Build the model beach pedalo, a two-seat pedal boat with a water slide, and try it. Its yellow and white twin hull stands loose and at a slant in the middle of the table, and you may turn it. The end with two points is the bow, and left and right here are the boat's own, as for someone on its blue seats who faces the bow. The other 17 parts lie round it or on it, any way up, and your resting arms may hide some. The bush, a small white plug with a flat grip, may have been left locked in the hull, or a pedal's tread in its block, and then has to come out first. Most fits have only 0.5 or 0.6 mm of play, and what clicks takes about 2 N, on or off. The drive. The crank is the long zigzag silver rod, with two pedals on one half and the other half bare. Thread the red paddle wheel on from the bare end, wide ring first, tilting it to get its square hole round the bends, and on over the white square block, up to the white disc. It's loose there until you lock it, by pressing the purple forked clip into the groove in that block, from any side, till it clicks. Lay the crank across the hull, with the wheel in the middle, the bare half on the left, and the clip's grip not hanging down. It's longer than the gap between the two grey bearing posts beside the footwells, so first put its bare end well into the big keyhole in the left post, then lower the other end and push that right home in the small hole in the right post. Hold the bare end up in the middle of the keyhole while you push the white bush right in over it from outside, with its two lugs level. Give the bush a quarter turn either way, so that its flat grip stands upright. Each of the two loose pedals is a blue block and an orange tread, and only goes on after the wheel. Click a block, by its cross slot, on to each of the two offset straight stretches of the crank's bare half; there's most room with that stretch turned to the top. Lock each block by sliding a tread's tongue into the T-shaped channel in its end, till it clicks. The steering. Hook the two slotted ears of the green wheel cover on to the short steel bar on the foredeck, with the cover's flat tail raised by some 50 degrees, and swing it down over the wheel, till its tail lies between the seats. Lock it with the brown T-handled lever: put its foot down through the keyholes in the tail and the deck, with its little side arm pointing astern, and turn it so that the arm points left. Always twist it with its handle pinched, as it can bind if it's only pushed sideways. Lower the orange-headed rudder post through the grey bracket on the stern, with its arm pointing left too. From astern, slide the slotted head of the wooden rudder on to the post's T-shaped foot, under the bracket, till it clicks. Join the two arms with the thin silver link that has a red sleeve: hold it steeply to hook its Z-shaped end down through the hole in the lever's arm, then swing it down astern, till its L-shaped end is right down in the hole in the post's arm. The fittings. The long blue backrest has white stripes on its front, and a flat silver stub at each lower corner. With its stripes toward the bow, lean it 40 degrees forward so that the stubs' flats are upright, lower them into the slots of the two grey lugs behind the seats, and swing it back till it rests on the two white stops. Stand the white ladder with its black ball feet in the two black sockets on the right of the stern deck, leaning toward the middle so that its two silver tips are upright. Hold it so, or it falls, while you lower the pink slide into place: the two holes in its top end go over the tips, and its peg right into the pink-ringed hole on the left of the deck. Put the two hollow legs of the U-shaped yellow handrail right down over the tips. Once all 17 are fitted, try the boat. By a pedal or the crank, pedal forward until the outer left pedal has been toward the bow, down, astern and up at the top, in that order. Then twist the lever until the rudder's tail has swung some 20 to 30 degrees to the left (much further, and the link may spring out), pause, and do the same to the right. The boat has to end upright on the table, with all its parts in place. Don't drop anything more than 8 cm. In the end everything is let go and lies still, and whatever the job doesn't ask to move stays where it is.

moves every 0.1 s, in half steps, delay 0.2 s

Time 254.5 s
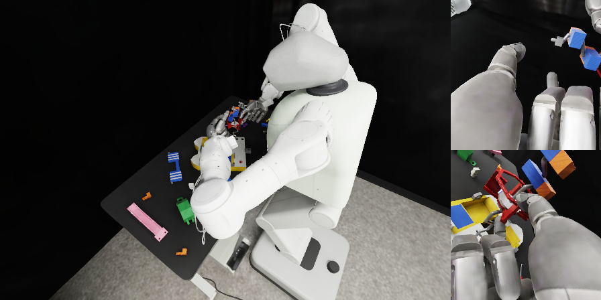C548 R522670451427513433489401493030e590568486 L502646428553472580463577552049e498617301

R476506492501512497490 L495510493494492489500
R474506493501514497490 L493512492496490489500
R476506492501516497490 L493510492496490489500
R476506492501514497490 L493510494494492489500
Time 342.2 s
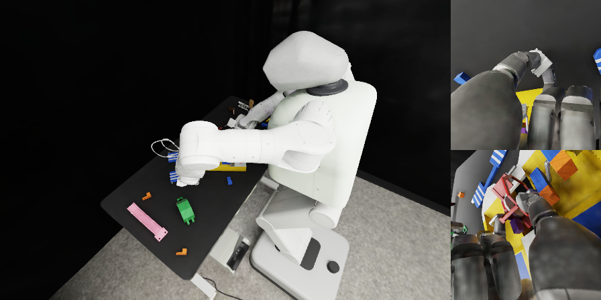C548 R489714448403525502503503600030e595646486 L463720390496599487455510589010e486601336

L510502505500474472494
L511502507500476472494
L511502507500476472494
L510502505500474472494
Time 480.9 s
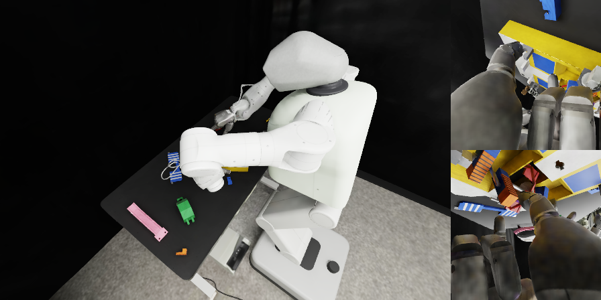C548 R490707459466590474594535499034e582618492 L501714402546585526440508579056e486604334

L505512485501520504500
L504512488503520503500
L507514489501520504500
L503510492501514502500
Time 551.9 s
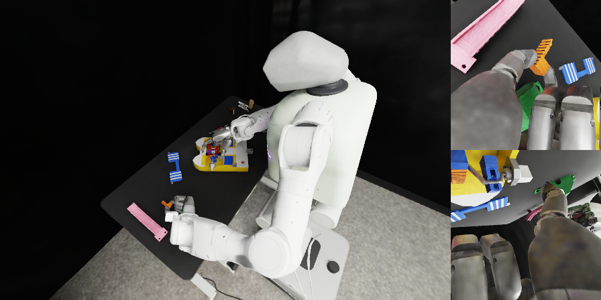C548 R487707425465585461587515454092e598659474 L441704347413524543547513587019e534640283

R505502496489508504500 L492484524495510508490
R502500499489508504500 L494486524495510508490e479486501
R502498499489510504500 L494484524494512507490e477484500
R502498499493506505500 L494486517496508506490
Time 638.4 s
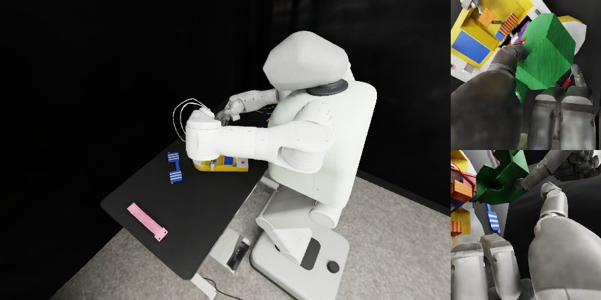C548 R483700467467505406545413480092e587648481 L477695445475597501501499600050e487607352

hold
hold
hold
L498502501
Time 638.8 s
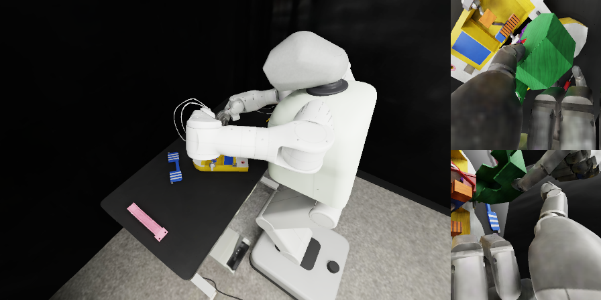C548 R483700467467505406545413480092e587648481 L477695444475597500500501600050e487607353

L496504501
L498506501
L498506501
L498506501
L497506499
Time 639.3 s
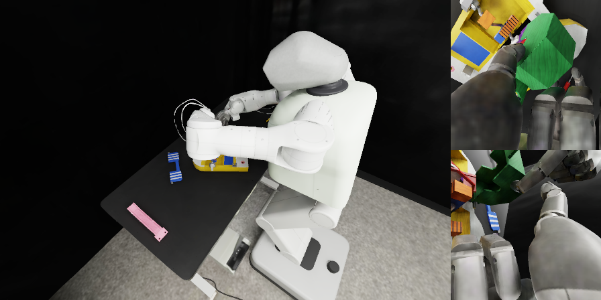C548 R483700467467505406545413480092e587648481 L476696445475597499500501600050e487607353

L496506500
L496506501501500497490
L496506501
L498504501
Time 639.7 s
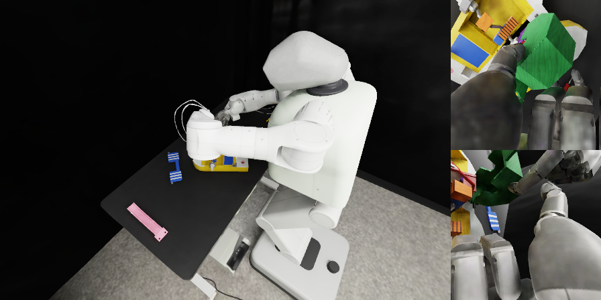C548 R483700467467505406545413480092e587648481 L475698444476597500500500600050e487608353

hold
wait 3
L509504501501500513490
L519506499500500523490
L521508499499500526490
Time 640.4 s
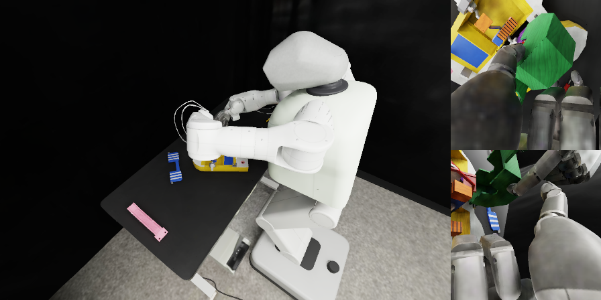C548 R483700467467505406545413480092e587648481 L476698445473596500500500600050e487608354

L521510499499500526490
L519512499500500528490
L519512499500500528490
L519512499499500526490
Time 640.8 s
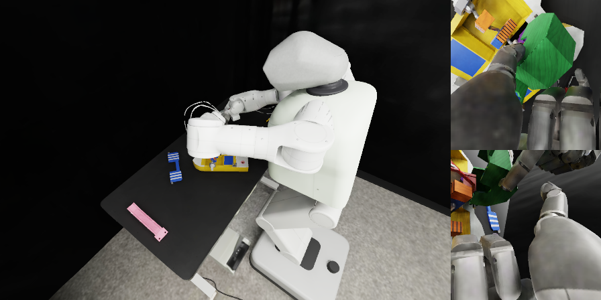C548 R483700467467505406545413480092e587648481 L480700445456590500500500600050e487608355

L519514499499500526490
L517516500500502528490
L517516500502502527490e512504536
L517516500501500525490e514508537
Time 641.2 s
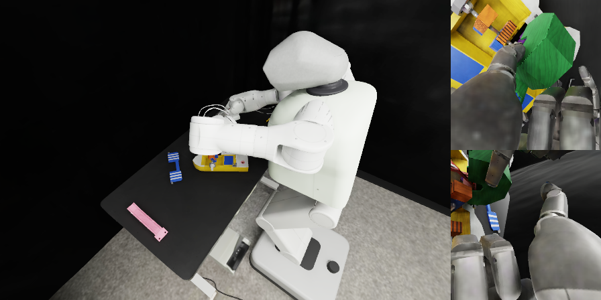C548 R483700467467505406545413480092e587648481 L485703445437578500500500600050e489610360

L515516499499500526490
L508510499499500515490
L506510500499500513490
L509512501501500519490
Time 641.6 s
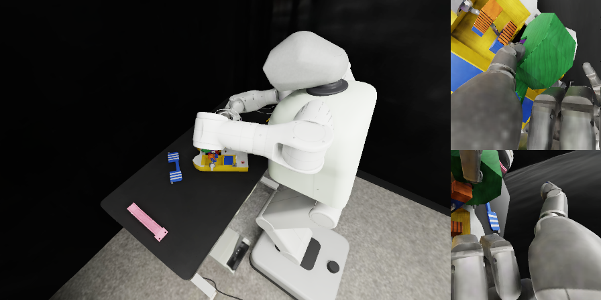C548 R483700467467505406545413480092e587648481 L487705444426567500500500600050e491613366

L509512501500500517490
L506512500499500515490
L506512500499500515490
L506510500501500515490
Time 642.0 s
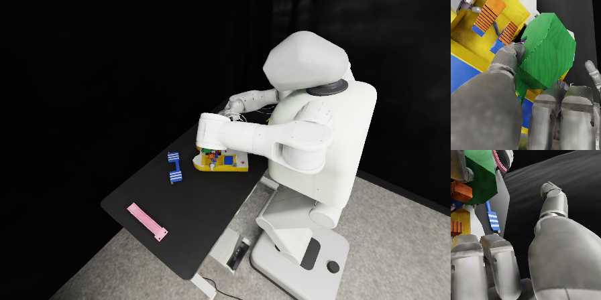C548 R483700467467505406545413480092e587648481 L489708444419558500500500600050e493617369

L504508500501500513490e508530499
L504508500500500511490e507530497
L504510499500500511490
L502508499500500511490
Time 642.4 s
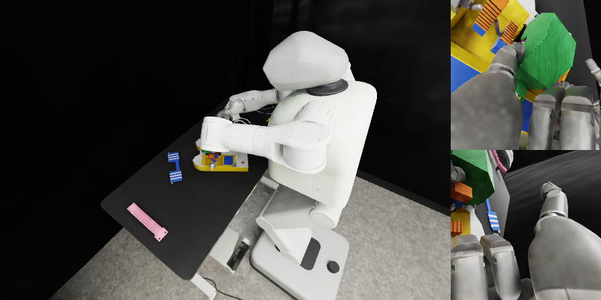C548 R483700467467505406545413480092e587648481 L490710444413549500500499600050e495623371

L503508501501500508490
L503506501500500506490
L502506499500500506490
L502504499
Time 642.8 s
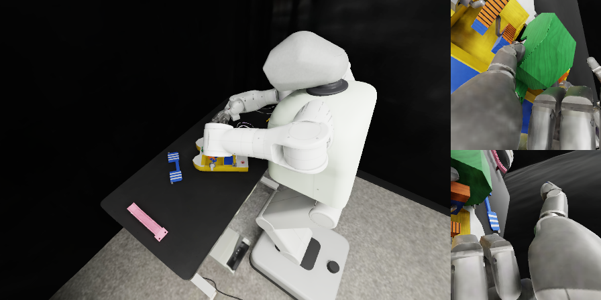C548 R483700467467505406545413480092e587648481 L491711444410544501500499600050e497627370

L502504499500500506490
L502506499499500509490
L502508499498500507490
L503506501500500506490
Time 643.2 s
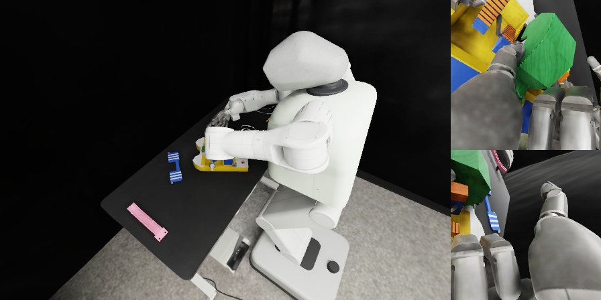C548 R483700467467505406545413480092e587648481 L492712444408540501501499600050e498631370

L503506501501500508490
L502506499501500508490
L501506502496500506490
L501504502
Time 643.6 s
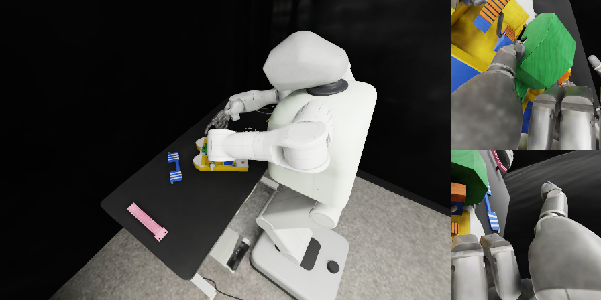C548 R483700467467505406545413480092e587648481 L492713444406535500501501600050e500634370

hold
hold
hold
hold
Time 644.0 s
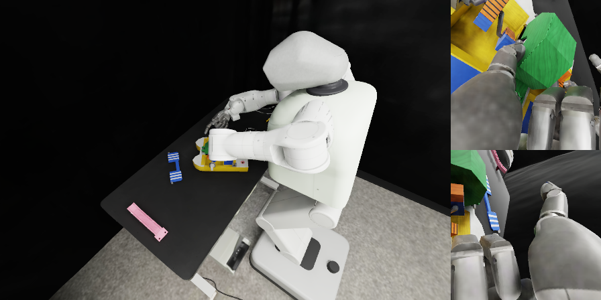C548 R483700467467505406545413480092e587648481 L492714445406533500500502600050e501634371

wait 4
L500504500501500504490
L500506500499498503490
L500502500
hold
hold
hold
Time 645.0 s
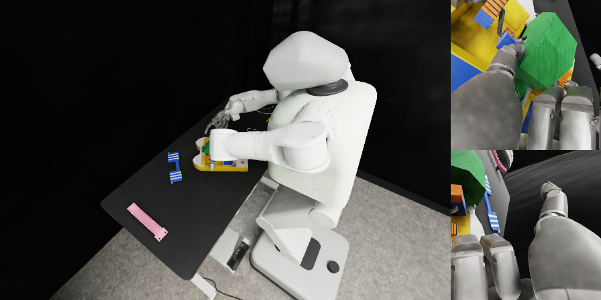C548 R483700467467505406545413480092e587648481 L492715445405532499500502600050e501635372

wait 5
L500500500500500500523
L500500500500500500523
L500500500501502502514
hold
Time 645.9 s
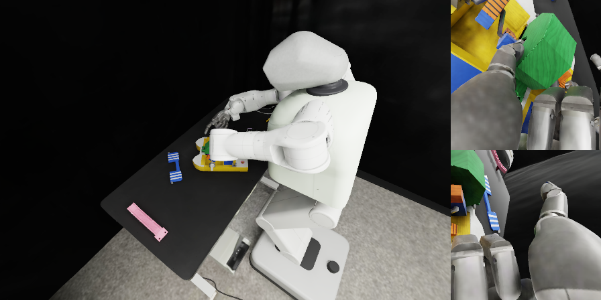C548 R483700467467505406545413480092e587648481 L492715445405532498499503600065e501635372

hold
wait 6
L511494500
L519486499
L522484500
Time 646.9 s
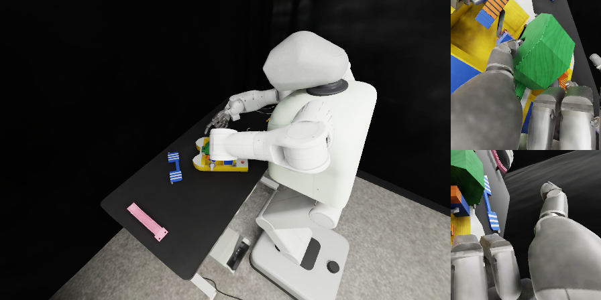C548 R483700467467505406545413480092e587648481 L493714445405532499500503600066e501635372

L521484499
L523484498
L523484498
L513490499
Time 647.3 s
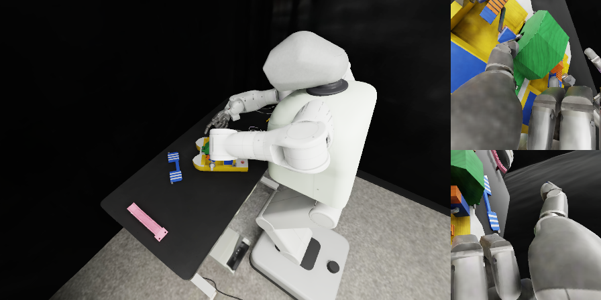C548 R483700467467505406545413480092e587648481 L498711445405532499500503600066e501634372

hold
hold
hold
R506504511510494503460 L500500500500500500500
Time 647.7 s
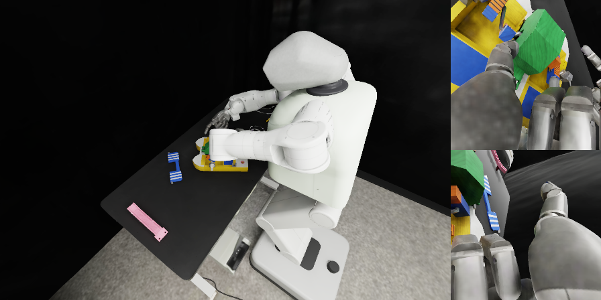C548 R483700467467505406545413480092e587647481 L499709445405532499500504600066e501634372

R510508522521488505460
R510506522521486505460
R510506522519486504480
R510506522521486505492
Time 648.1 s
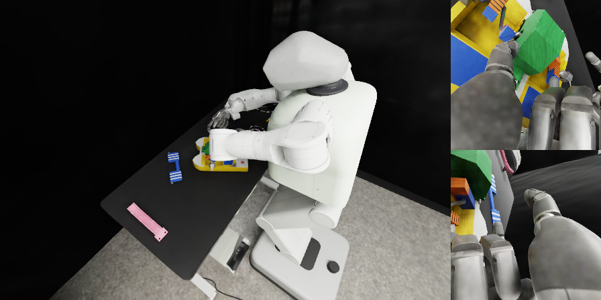C548 R485701470474515405549417474040e585646482 L499709445405532499500504600066e501634372

R510504520519486506500
R510506522519486504500
R511508524521486505500
R510506522519486506500
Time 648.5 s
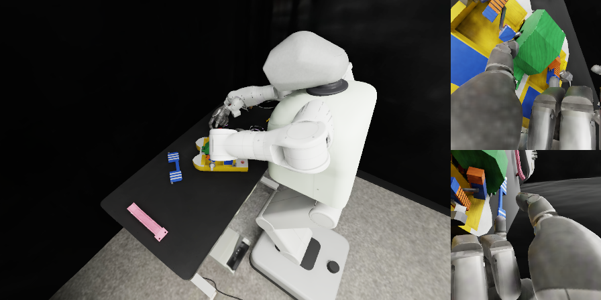C548 R487703474482526405554422468029e584643483 L499709445405532499500504600066e501634372

R510506522519486504500
R510506522521486505500
R510506520521486505500
R510506522521486505500
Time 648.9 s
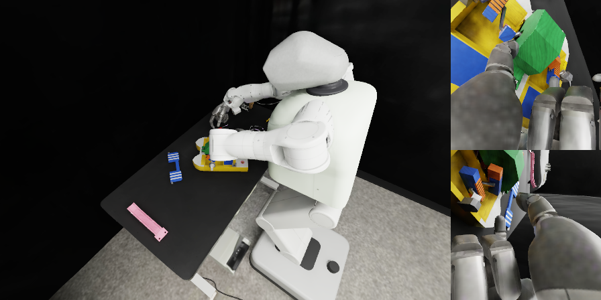C548 R490704479491542409561430462029e581640483 L499709445405532499500504600066e501634372

R511506524521486505500
R511506524519488504500
R511506524519488504500
R511508524521486505500e495478510
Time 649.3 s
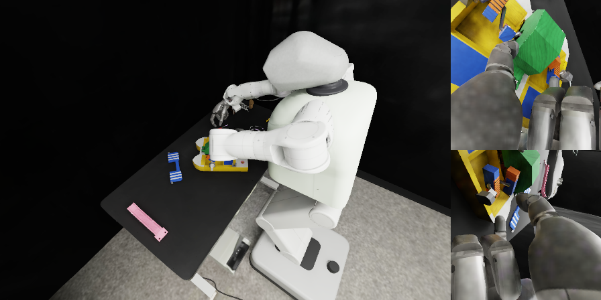C548 R492706484499554416567438459029e581637485 L499709445405532499500504600066e501634372

R510506522521486505500e497478510
R509504522521486505500
R511508524521486505500
R510506522519486506500
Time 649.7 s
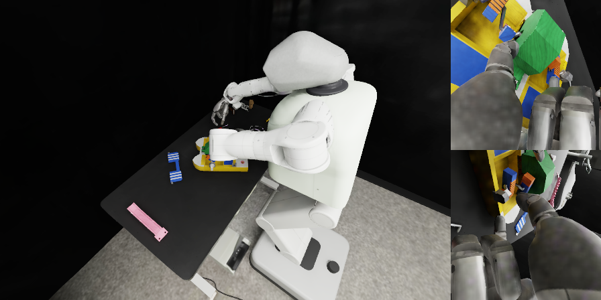C548 R495708489505567426573447457029e581634487 L499709445405532499500504600066e501634372

R511506524519486506500
R513506523521486505500
R512506521520486503500
R511508524520486503500
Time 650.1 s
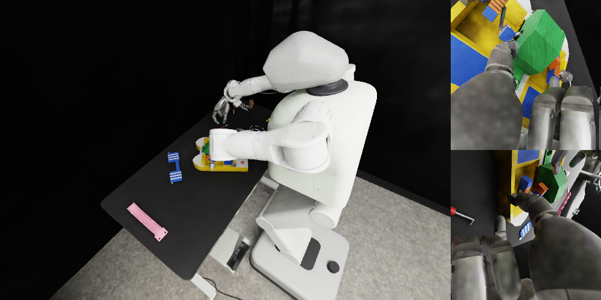C548 R497709493509578438580457458029e582631488 L499709445405532499500504600066e501634372

R511508524521486505500
R510506522519488506500
R511506524519486506500
R514508525521484505500
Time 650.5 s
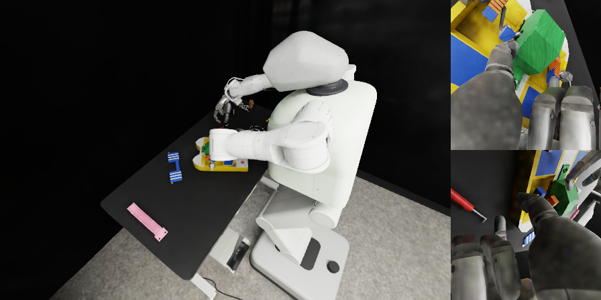C548 R499711498512586451585466460029e583629490 L499709445405532499500504600066e501634372

R510506522520488503500
R510506522520488503500
R512508525521486505500
R511506524519486506500
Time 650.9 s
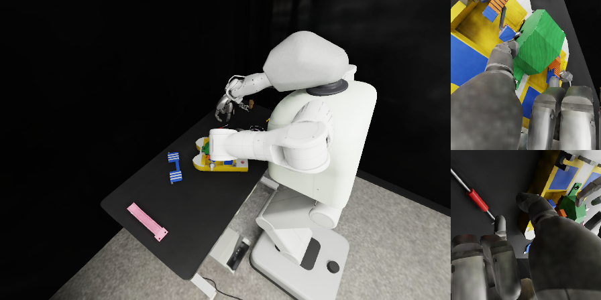C548 R502712503514593466590474465029e585627492 L499709445405532499500504600066e501634372

R512506521519486506500e505480509
R513508523521486505500e504480509
R509504524520488503500
R511506524520486503500
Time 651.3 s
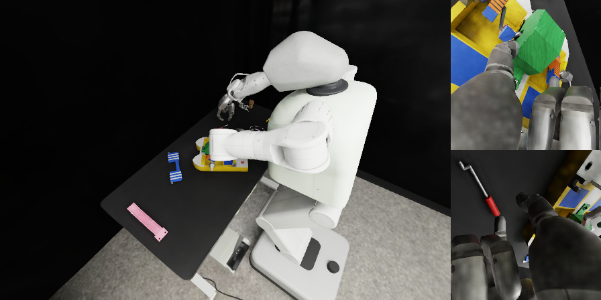C548 R504714507513597480594481471029e587625493 L499709445405532499500504600066e501634372

R511508524521484505500
R510506522519486506500
R510506522519488506500
R512508525521486505500
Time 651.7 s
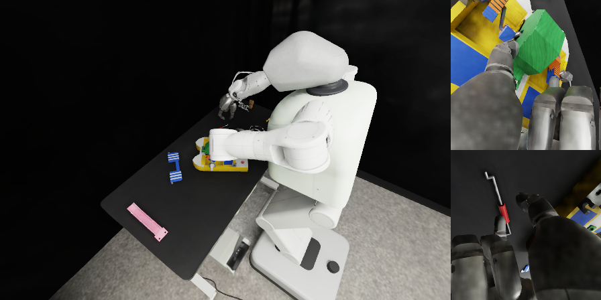C548 R506715512511599496597488479029e588622495 L499709445405532499500504600067e501634372

R513508523520486503500
R511506524521488505500
R511506524521486505500
R512506521519486504500
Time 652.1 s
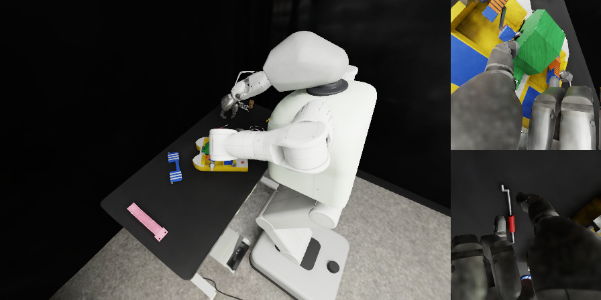C548 R509717517507599513599494487029e591621496 L499709445405532499500504600067e501634372

R510506522519486506500
R512508525521486505500
R511508524521488505500
R510506522521486505500e499490503
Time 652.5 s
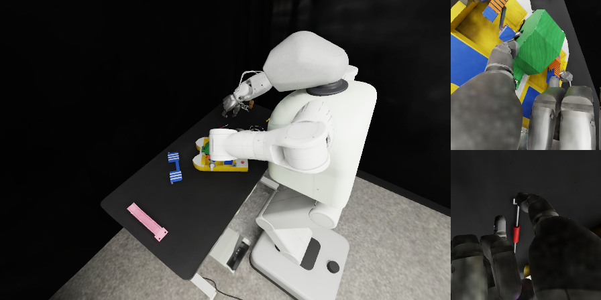C548 R511718522501595530600499499029e593620497 L499709445405532499500504600067e501634372

R513508523521486505500e498490501
R508504521519486506500
R510506520519486504500
R511508524521486505500
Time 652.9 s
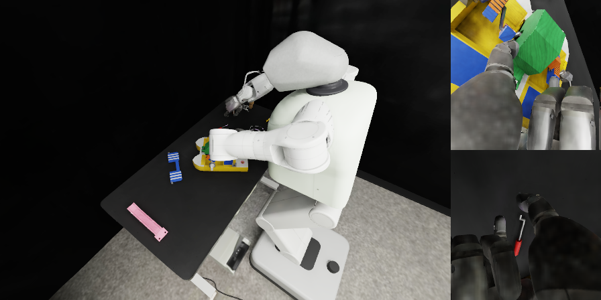C548 R514720527494590544600502509029e593619497 L499709445405532499500504600067e501634372

R512508521519486506500
R512508519519488504500e486490497
R510506520518488502500e477486496
R502502516516488503500
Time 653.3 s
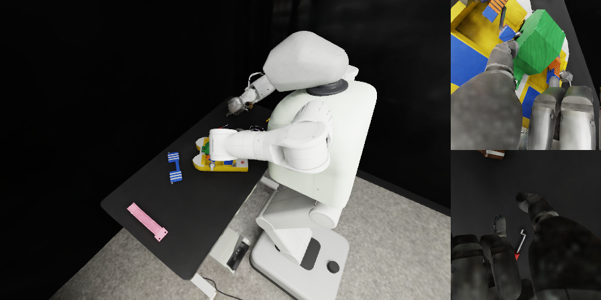C548 R516722531487583554598503518029e594619498 L499709445405532499500504600067e501634372

R505504513512490504500
R507504512512492504500
R507504512511492502500e474490493
R506504511511494502500e466488489
